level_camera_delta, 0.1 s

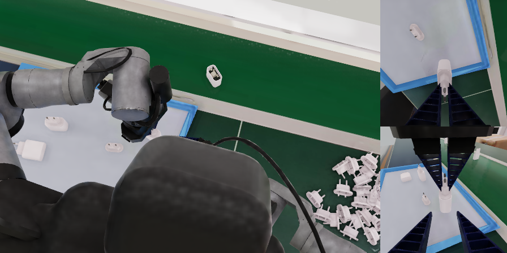R -52 1044 252, -76 33 57, 60 0 80, 46. L -93 1022 286, 0 100 0, 60 0 80, 12. Camera 1167, 0 96 28, 100 0 0

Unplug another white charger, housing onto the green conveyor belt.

R499500502500500500501 L500500500500500500488
